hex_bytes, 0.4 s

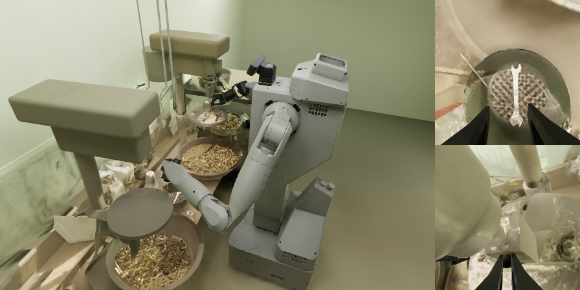R -28 743 1537, -87 49 1, 27 45 85, 8. L -257 1083 1209, 0 89 46, 96 13 -23, 38. Camera 1240, 0 56 83, 100 0 0

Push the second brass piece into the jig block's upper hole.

7E07F87FE8237EA805AFF800800800800800800946
